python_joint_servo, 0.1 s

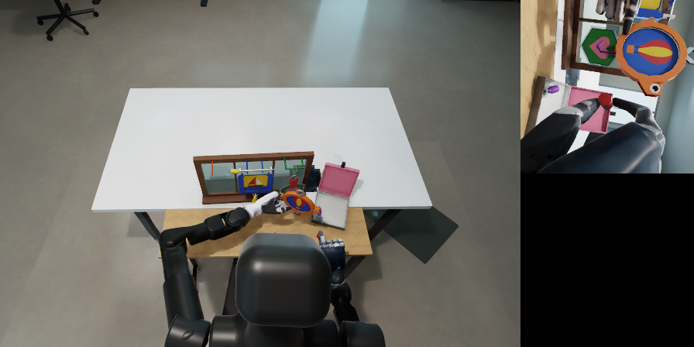R joints 8 -17 16 -26 -83 10 -29, 361 -169 172, 95 26 -15, 11 15 98, 12, tips 1 93 166, 1 130 179, -12 97 120, -32 101 120, -51 103 118. L joints -62 31 -76 8 -66 -5 11, 462 -70 180, -35 -94 2, 93 -35 -8, 12, tips -13 114 154, -13 154 160, 5 116 106, 20 117 104, 41 119 104. Camera -81 41 1200, 56 1 -83, 3 -100 1
right.servo_j([0.136, -0.293, 0.272, -0.459, -1.451, 0.172, -0.502])
right.gripper.move(0.012)
right.move_thumb(0.001, 0.093, 0.166)
right.move_index(0.001, 0.130, 0.179)
right.move_middle(-0.012, 0.097, 0.120)
right.move_ring(-0.032, 0.101, 0.120)
right.move_little(-0.051, 0.103, 0.118)
left.servo_j([-1.074, 0.545, -1.319, 0.133, -1.145, -0.079, 0.189])
left.gripper.move(0.012)
left.move_thumb(-0.013, 0.114, 0.154)
left.move_index(-0.013, 0.154, 0.160)
left.move_middle(0.005, 0.116, 0.106)
left.move_ring(0.020, 0.117, 0.104)
left.move_little(0.041, 0.119, 0.104)

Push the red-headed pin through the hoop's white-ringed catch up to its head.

right.servo_j([0.133, -0.195, 0.294, -0.403, -1.389, 0.176, -0.659])
right.gripper.move(0.000)
left.gripper.move(0.000)
left.move_index(-0.013, 0.153, 0.160)
